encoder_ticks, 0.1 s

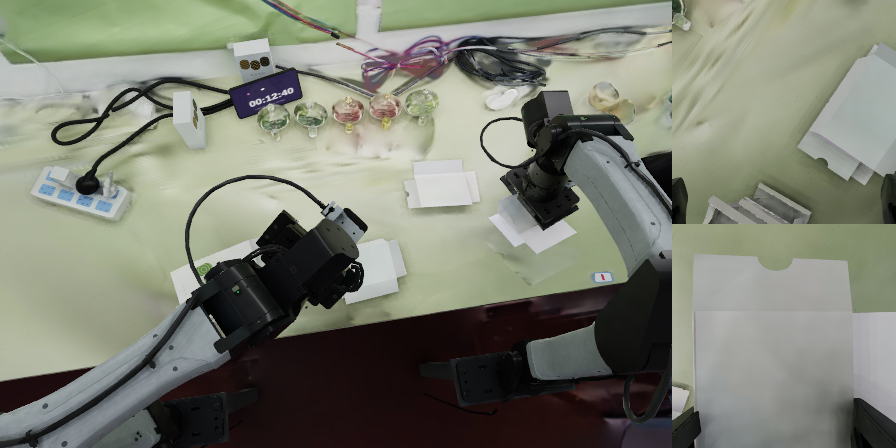R joints -6 95 71 -67 14 62, 282 -383 102, -4 -24 -97, -93 -35 12, 68. L joints -61 87 74 -46 -19 -3, 235 9 187, 52 -27 -81, -71 -66 -24, 94. Camera 62 3 809, 31 -4 -95, -14 -99 0
1975,3127,2856,1288,2207,2755,68,1359,3035,2886,1527,1833,2010,94

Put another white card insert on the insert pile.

2004,3100,2862,1274,2177,2662,65,1405,2955,2799,1537,1798,1984,95
